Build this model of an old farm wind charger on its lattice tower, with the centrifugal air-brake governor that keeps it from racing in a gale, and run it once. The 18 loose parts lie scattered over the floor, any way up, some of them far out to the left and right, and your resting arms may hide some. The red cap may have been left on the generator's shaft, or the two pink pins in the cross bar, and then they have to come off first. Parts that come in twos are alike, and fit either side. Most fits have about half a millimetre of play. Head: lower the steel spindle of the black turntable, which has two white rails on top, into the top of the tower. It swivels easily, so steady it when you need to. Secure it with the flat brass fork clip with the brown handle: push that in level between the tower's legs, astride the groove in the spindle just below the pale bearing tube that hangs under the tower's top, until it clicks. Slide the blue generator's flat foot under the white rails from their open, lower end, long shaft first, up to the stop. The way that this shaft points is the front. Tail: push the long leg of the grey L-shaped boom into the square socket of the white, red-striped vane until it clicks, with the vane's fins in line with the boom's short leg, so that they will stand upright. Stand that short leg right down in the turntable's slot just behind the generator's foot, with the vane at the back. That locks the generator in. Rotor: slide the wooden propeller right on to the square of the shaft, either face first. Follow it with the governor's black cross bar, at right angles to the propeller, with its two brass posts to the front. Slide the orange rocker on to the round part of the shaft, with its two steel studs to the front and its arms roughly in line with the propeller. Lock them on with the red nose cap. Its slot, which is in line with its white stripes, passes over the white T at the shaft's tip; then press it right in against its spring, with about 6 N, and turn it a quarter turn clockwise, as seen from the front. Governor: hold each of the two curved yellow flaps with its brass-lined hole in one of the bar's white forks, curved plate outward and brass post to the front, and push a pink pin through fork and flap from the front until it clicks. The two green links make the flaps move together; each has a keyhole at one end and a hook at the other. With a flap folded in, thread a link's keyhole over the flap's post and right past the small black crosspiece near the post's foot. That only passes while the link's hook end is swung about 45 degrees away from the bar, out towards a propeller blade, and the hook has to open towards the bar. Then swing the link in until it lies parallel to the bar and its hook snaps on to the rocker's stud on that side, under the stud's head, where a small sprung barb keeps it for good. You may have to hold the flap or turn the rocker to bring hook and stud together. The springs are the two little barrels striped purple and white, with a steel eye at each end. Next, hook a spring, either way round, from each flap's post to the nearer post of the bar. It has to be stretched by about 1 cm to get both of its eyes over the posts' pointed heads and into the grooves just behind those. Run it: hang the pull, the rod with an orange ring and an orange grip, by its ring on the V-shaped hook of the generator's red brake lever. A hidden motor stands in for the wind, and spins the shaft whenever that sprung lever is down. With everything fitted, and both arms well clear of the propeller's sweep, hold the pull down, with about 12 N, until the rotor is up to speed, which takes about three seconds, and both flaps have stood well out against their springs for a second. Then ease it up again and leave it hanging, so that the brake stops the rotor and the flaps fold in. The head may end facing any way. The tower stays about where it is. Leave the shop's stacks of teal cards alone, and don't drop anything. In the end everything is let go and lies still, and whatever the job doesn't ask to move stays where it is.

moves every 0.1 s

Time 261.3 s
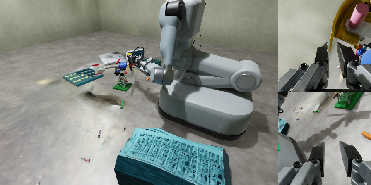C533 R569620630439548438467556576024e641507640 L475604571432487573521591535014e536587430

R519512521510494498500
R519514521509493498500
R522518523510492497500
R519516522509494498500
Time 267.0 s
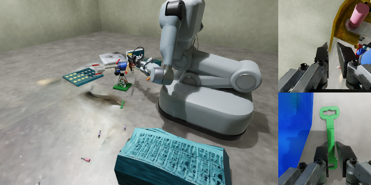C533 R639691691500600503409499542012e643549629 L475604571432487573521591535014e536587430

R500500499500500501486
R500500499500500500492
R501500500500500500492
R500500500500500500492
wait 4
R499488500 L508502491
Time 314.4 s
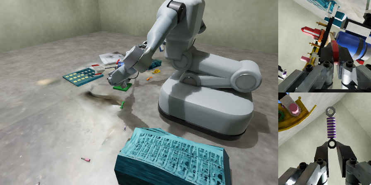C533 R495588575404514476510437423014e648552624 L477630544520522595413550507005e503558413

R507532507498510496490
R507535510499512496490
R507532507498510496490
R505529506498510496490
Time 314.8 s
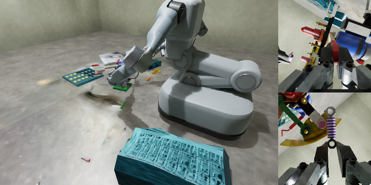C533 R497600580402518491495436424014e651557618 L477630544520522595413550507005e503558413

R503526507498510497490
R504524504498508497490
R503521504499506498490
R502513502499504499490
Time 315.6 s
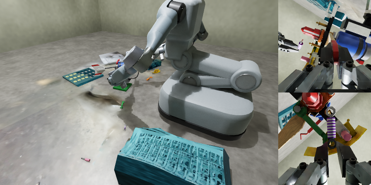C533 R496610582402521502484435426014e650565610 L477630544520522595413550507005e503558413

R492502500
R492502500
R493502500500501499490
R496502500
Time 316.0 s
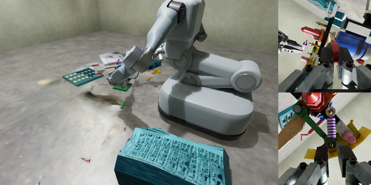C533 R493611583403522503483435426014e648568610 L477630544520522595413550507005e503558413

R498500498
hold
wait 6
R498500501498501500490
R497501502497501499490
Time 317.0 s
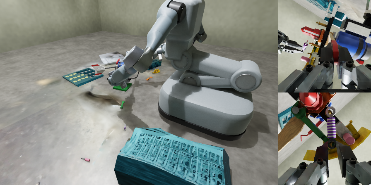C533 R492611583403523503482434427014e648569609 L477630544520522595413550507005e503558413

R498501502
R499499502
R497500501
R495500501
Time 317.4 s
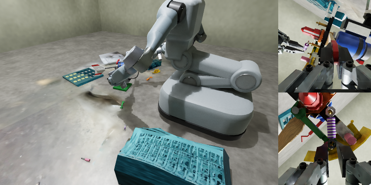C533 R491611583403523503482433428014e647569609 L477630544520522595413550507005e503558413

R495501501
R495501501
R495501500
R494500500
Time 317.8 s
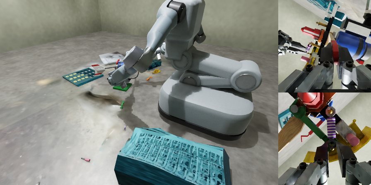C533 R489612583403523503482433428014e646571608 L477630544520522595413550507005e503558413

R497501499
hold
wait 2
R500498502500501500490
R500495504500502500490
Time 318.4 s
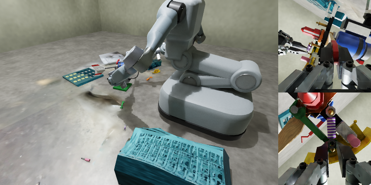C533 R489612584403523504481433428014e645571608 L477630544520522595413550507005e503558413

R500495504
R500493504501502501490
R501492506501503501490
R501494504
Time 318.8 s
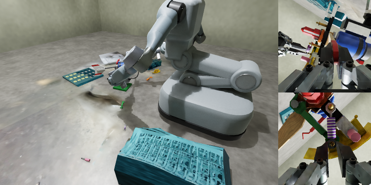C533 R489611585403523507479434428014e646571608 L477630544520522595413550507005e503558413

R500496502
R500497501
R500497501
R500497501
R499498501
R499498500
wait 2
R498498501500499499490
R497498501499498497490
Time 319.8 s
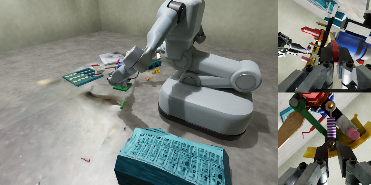C533 R489610585403525506478434428014e646571608 L477630544520522595413550507005e503558413

R498497501
R499497501
R498500500500498498490
R497500500499496496490
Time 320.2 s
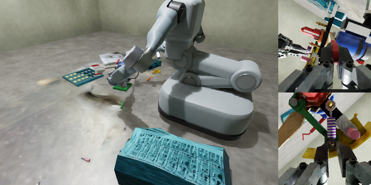C533 R489610585404527505478434428014e645570610 L477630544520522595413550507005e503558413

R496499501499495495490
R496499501500495495490
R497499501500496495490
R497500501499496495490
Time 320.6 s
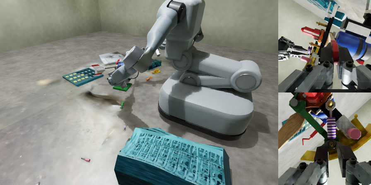C533 R487610586406535497477434428014e643568614 L477630544520522595413550507005e503558413

R498500501499497497490
hold
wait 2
R500501498
R500502497
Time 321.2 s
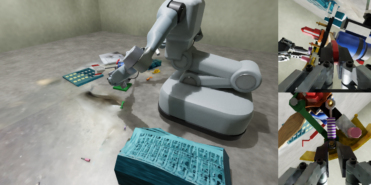C533 R487610586407537496478434428014e642568615 L477630544520522595413550507005e503558413

R500502498500500500514
R500502498500500500509
R500502499500500500507
R501503499
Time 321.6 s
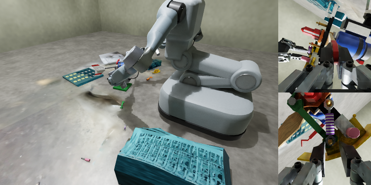C533 R486609585407536496478434428022e642568615 L477630544520522595413550507005e503558413

R501503499
R501504500
R501503500
R501503500
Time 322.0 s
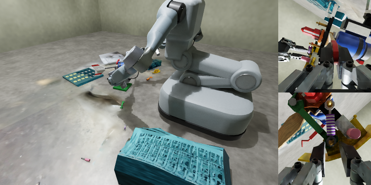C533 R486610586407536496478434428022e642568615 L477630544520522595413550507005e503558413

hold
hold
hold
hold
L500500500500500500514
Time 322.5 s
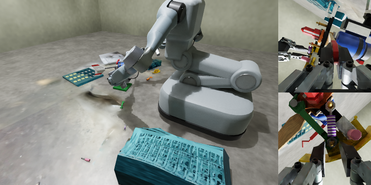C533 R487610585407536496478434428022e642568615 L477630544520522595413550507005e503558413

L500500500500500500512
L501499500500501500509
L502498501
L502498501
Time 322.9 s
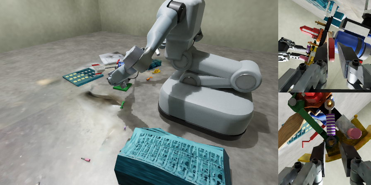C533 R487610585407536496478434428022e642568615 L476630544520522595413550506015e503558413

hold
hold
L499497488
L496494475
L490494466501497500500
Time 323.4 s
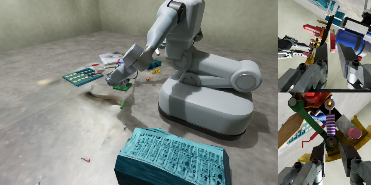C533 R487610585407536495478434428022e642568615 L475628538520521596413550507015e503555411

L489494465503496499500
L491497466503496498500
L487500473506491497505
L485502479510487496505
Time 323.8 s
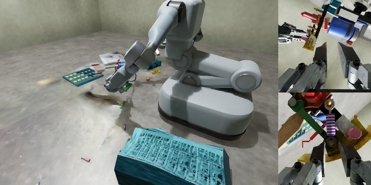C533 R487610585407536495478434428022e642568615 L470625527511512599415552503018e506552407

L487506482511486495500
L486507483511486495500
L485505484512486495500
L485506484512486495500
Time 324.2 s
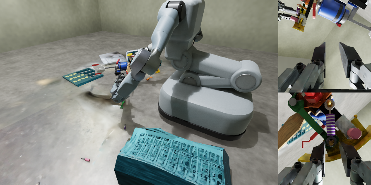C533 R487610585407536495478434428022e642568615 L465626522494495600418558497020e512559408

L485506484511486496500
L485505483511486496500
L485505483512486495500
L485505484512486495500e529528515
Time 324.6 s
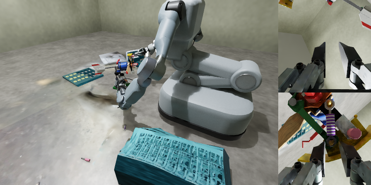C533 R487610585407536495478434428022e642568615 L458627515471477593424565493020e521570413

L485505484511485495500e531527517
L483504482512485495500
L484504482512486495500
L484505483512485495500
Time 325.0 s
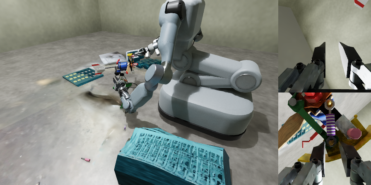C533 R487610585407536495478434428022e642568615 L452627509451464579431572490020e531580421

L485504483512485495500
L486504484512486495500
L485504484512486495500e523519526
L484503484512486495500e523518528
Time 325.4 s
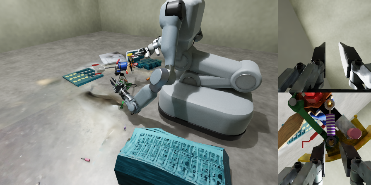C533 R487610585407536495478434428022e642568615 L446628504434455560439578491020e539588431

L484502482512485495500
L484503481512485495500
L486503484512486495500
L485501485513486496500
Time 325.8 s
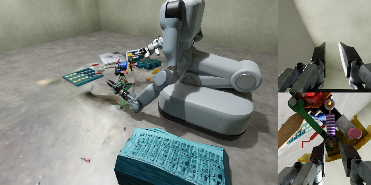C533 R487610585407536495478434428022e642568615 L440630497420452537447584493020e545593441

L484501484513486496500e511510528
L484501485512486496500
L484502483512485495500
L484502484513486495500
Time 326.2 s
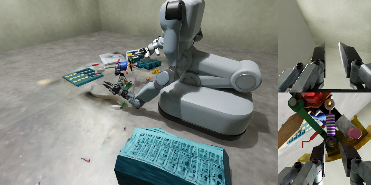C533 R487610585407536495478434428022e642568615 L434631490412454511454589499020e549596451

L485502484513487495500
L486502481513487494500
L492506473513490492500
L497509468512494491500
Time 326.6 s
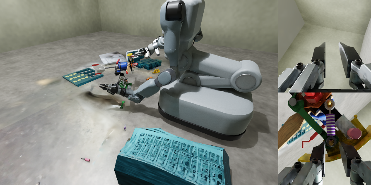C533 R487610585407536495478434428022e642568615 L429633482407464489463592509020e552597455

L501509472508497493500
L502508472507498493500e509493476
L501511468509498491500e509491470
L503510472508499492500
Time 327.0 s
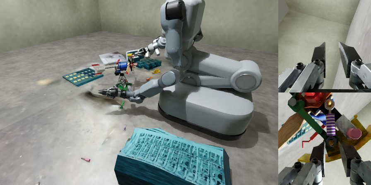C533 R487610585407536495478434428022e642568615 L429638469404477481474595520020e557594447

L503510473509499492500
L502511468510499490500
L502508468508499492500e507487470
L503508469508498492500e504486470
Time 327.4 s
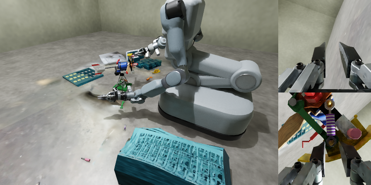C533 R487610585407536495478434428022e642568615 L430643458403491477484594531020e561591439

L502511471509499491500
L503509473508499492500
L502509469508499492500
L502511467509498491500
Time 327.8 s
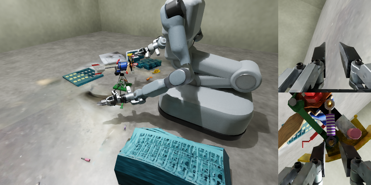C533 R487610585407536495478434428022e642568615 L431649445404509475497590544020e564585429

L502508468508498492500
L502508470509499492500
L502510467509499491500
L502508468507498492500
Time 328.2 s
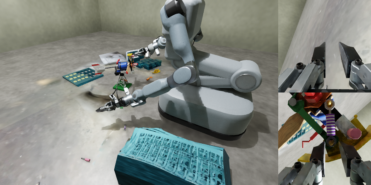C533 R487610585407536495478434428022e642568615 L432654432407525475507583555020e567579421

L501508469508498492500
L501510468510499491500
L501508468508499492500
L502508468507498492500
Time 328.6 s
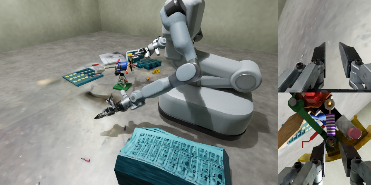C533 R487610585407536495478434428022e642568615 L433659420412541477516573566020e567574414

L502511467509498490500
L501508468508499492500e495484482
L501507467507499492500
L504513465508498490500
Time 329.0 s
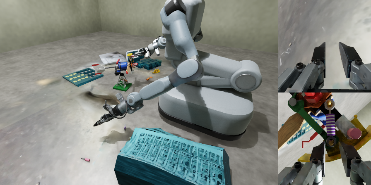C533 R487610585407536495478434428022e642568615 L433664409418555482524561576020e565568408

L502510466507498492500
L502510465508498492500
L503512464509498490500
L502509464507498491500
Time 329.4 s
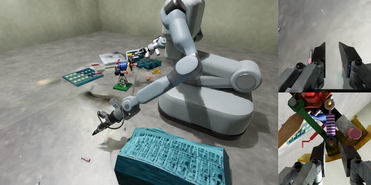C533 R487610585407536495478434428022e642568615 L434669397427567488529546584020e561563403

L502510465507498491500
L504514463508498490500
L502511464507498491500
L500509467507498492500
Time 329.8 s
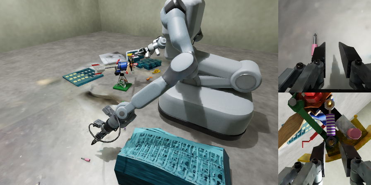C533 R487610585407536495478434428022e642568615 L436674384437578496533532589020e554560400

L500508471507498493500
L500507472505498494500
L501506478504498495500
L500505485503499497500
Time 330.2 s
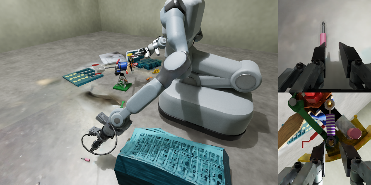C533 R487610585407536495478434428022e642568615 L436677375443582501533522592020e546560399

L500504488503499497500
L500504490503499497500
L499502490
L500502492502499498500
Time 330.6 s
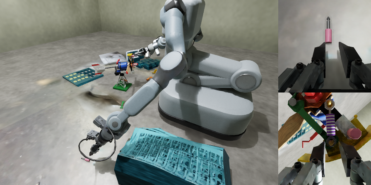C533 R487610585407536495478434428022e642568615 L436679372446584503533517593020e542560400

L501503493502500497500
L499502491502500498500
L499502492
L500501495
